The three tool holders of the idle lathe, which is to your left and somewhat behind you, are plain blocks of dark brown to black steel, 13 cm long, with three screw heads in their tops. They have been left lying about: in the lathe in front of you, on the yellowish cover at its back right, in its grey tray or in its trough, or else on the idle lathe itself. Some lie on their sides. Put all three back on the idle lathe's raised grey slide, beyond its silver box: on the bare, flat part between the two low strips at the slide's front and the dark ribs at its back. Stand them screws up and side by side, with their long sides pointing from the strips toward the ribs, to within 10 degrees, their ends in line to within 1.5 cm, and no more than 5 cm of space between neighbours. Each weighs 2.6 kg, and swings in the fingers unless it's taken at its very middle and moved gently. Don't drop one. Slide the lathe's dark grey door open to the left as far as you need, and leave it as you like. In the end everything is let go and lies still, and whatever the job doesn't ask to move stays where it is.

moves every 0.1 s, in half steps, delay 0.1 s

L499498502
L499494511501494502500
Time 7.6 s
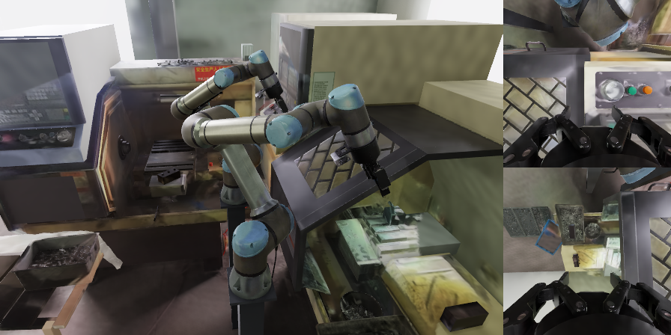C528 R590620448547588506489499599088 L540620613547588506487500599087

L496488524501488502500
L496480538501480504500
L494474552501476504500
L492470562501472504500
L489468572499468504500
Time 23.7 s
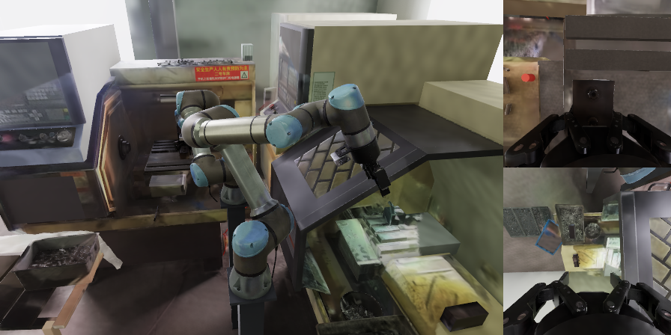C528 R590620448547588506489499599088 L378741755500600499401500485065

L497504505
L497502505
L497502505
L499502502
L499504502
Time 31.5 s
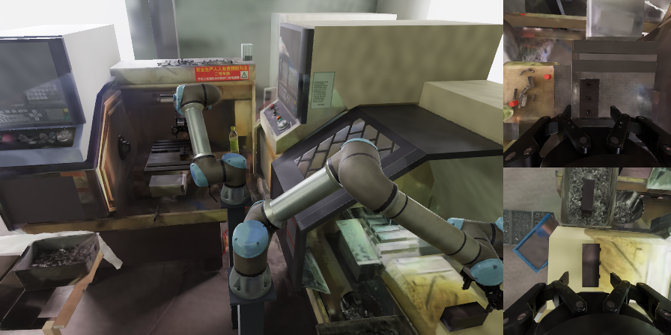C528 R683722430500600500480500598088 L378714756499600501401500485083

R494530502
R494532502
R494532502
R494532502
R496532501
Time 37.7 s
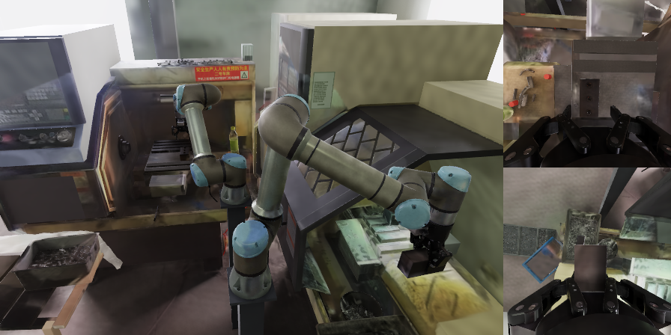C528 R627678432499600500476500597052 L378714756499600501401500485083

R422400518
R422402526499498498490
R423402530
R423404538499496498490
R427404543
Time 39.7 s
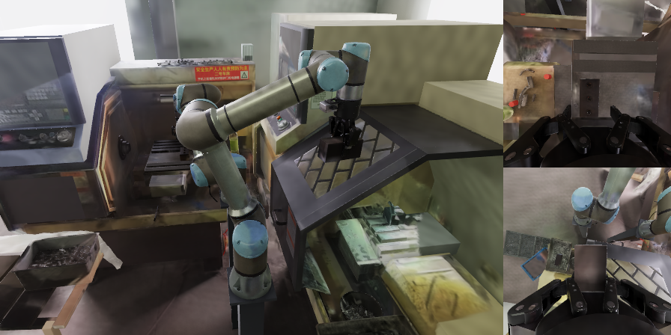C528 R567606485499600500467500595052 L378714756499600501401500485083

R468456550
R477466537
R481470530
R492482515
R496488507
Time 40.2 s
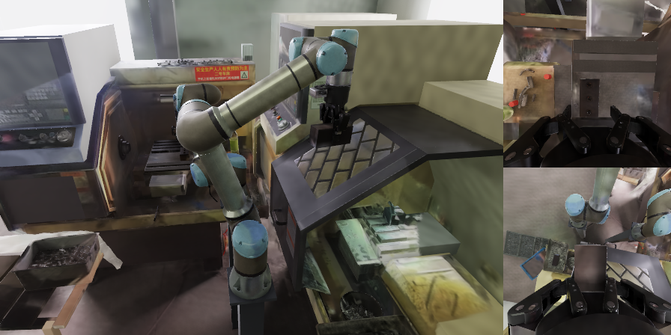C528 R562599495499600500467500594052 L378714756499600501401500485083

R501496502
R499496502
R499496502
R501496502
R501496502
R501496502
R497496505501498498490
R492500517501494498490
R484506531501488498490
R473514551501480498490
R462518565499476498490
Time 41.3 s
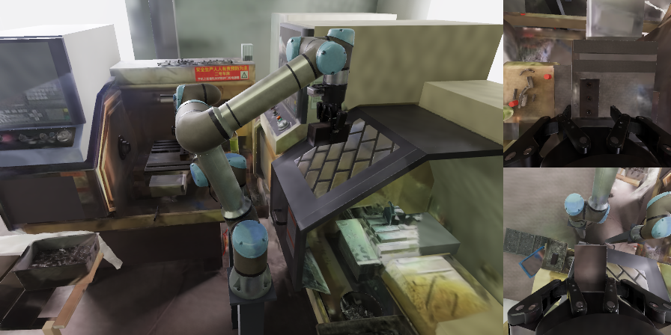C528 R560600498499600500462500593052 L378714756499600501401500485083

R449524578499470498490
R437528586499466498490
R420534593502460499490
R404536595502456499490
R387540594502454499490
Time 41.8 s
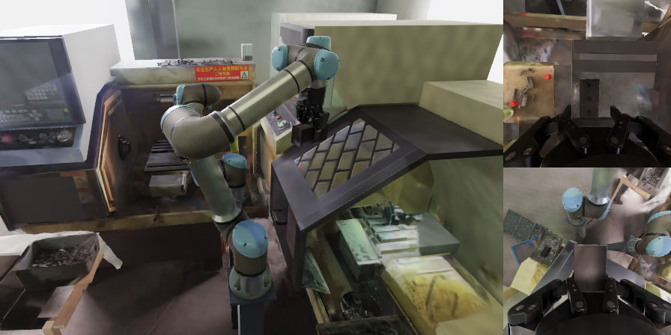C528 R546607516499600499440500580052 L378714756499600501401500485083

R371544590501452498490
R355546582502450499490
R342548573502446499490
R331548557502446499490
R322550541502446499490
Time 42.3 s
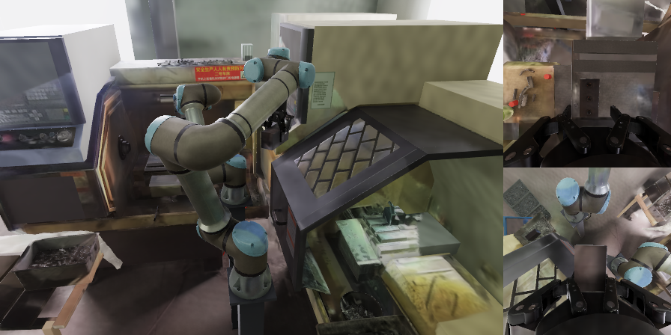C528 R515618535499600499414500550052 L378714756499600501401500485083

R317550522502446499490
R317550505502446499490
R320548488504448499490
R328548471502450499490
R339546458502452499490
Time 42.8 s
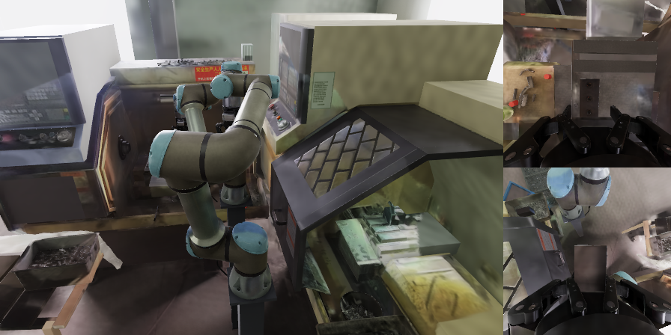C528 R471632536500600499400500507052 L378714756499600501401500485083

R350542446502454499490
R367540439502458501490
R382534435502462501490
R399530437502468501490
R416524443502472501490
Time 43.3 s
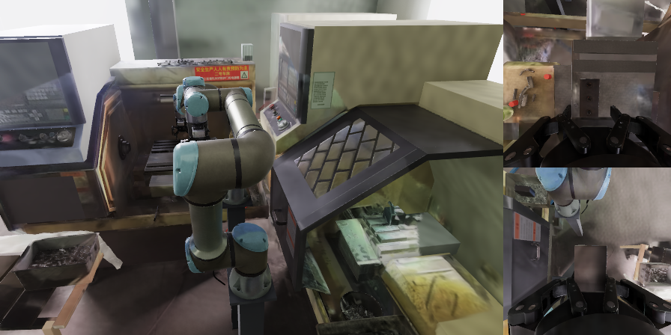C528 R444641524500600499403500477052 L378714756499600501401500485083

R437520451502478501490
R454512461502482501490
R472506475502490501490
R487498491
R494496500
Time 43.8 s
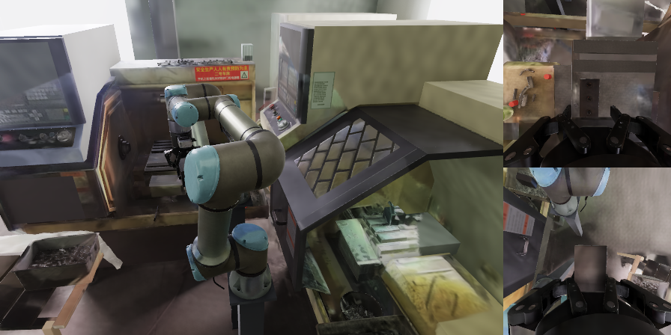C528 R432645515500600499407500463052 L378714756499600501401500485083

R496494501
R496494501
R497494503
R497494503
R497494503
R498494501
R498494501
R493496504
R488498508
R479502514
R476502517
R472504520502502501490
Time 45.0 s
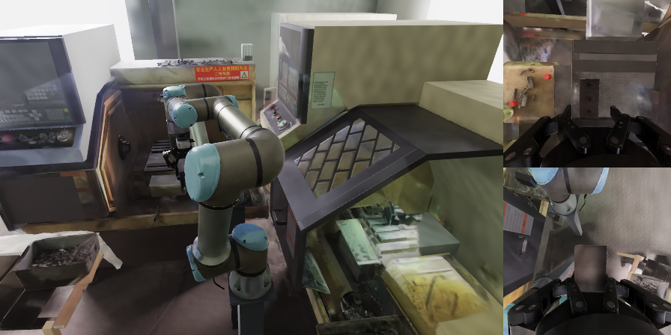C528 R430647516500600499407500463052 L378714756499600501401500485083

R472504518
R470504519
R472504518502502501490
R472504520
R472504520
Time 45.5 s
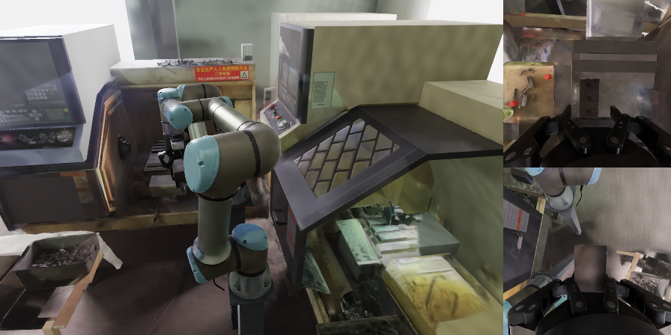C528 R425649520500600500406500465052 L378714756499600501401500485083

R470504521502502501490
R470504519
R472504518
R472504518502502501490
R470504521
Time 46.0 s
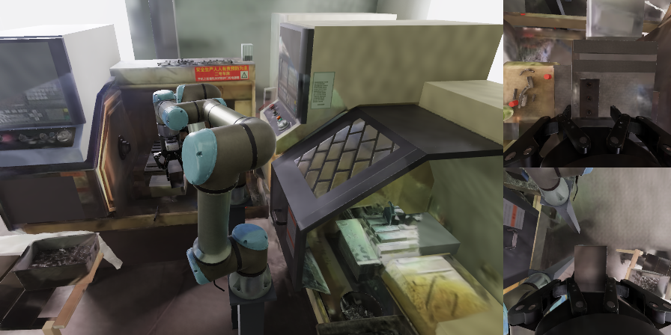C528 R418652524500600500406500466052 L378714756499600501401500485083

R470504519
R470504521502502501490
R472504518
R470504521502504501490
R472502518
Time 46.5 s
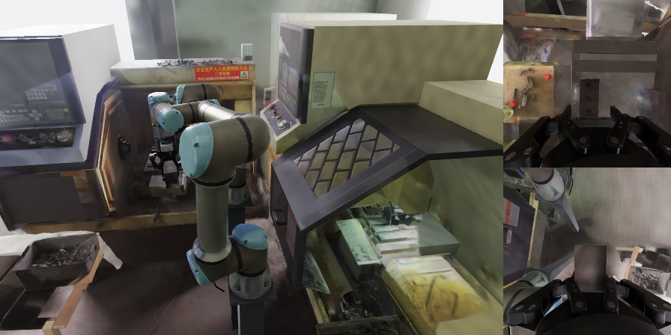C528 R413655527500600500405500468052 L378714756499600501401500485083

R472502518
R472502518
R470504519502502501490
R470504521
R470504519
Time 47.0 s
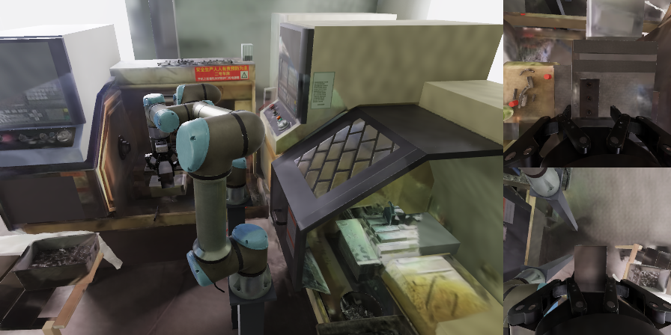C528 R408657531501600500405501469052 L378714756499600501401500485083

R470504519502502501490
R470504519
R470504521502504501490
R470504521
R470504519
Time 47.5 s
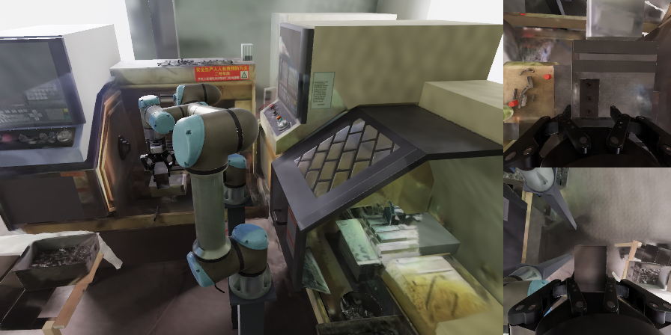C528 R402660535501600500404501471052 L378714756499600501401500485083

R472504518503502503490
R470502519
R470502519
R468502519
R470504519502502501490
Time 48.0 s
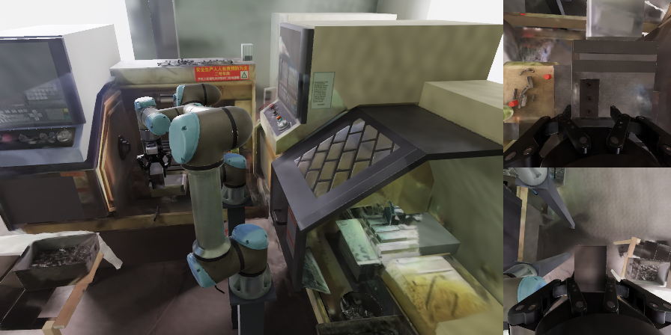C528 R396662539500600501404500473052 L378714756499600501401500485083

R470504519
R470504519
R470504519502502501490
R470504519
R470502519502504501490
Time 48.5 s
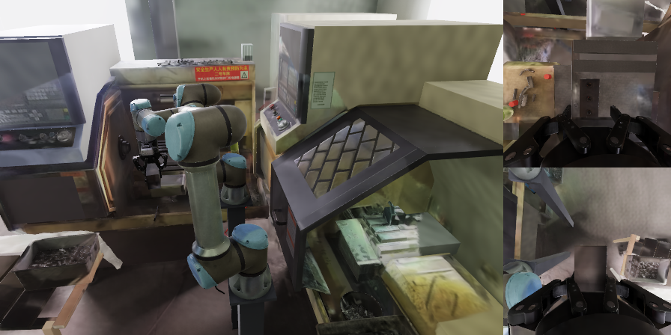C528 R390665543500600501403501475052 L378714756499600501401500485083

R470502519
R470502519
R470504519
R470504519502502501490
R468502519
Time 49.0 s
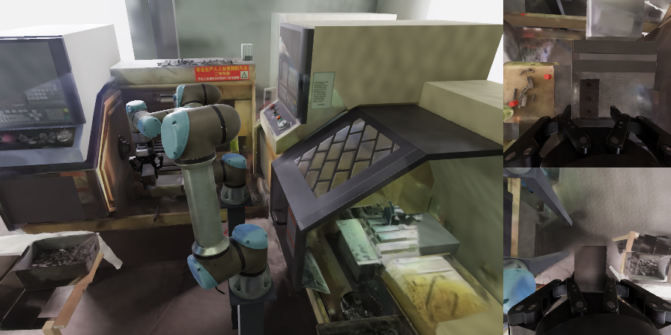C528 R385668546501600501403501476052 L378714756499600501401500485083

R470502519502504501490
R470502519
R470504519
R468504519
R468502519503502503490
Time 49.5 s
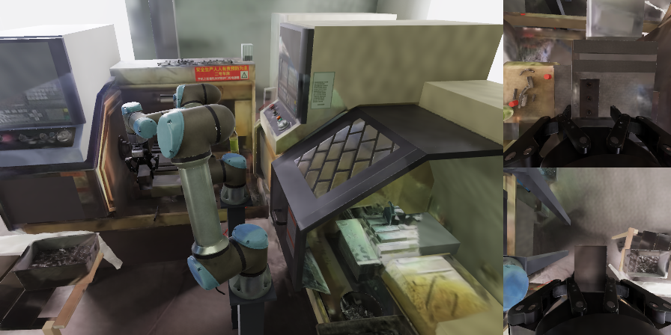C528 R379671551501600502403501478052 L378714756499600501401500485083

R470502519
R470502519
R470502519501502502490
R469504517
R469502517502504501490
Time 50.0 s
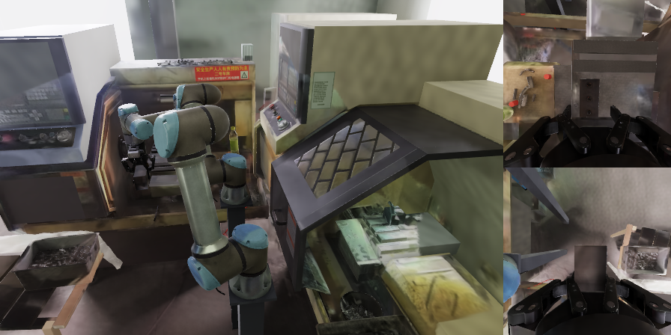C528 R374673554500600502402501479052 L378714756499600501401500485083

R469504517
R468502519
R470502519
R468502519503502503490
R470502519
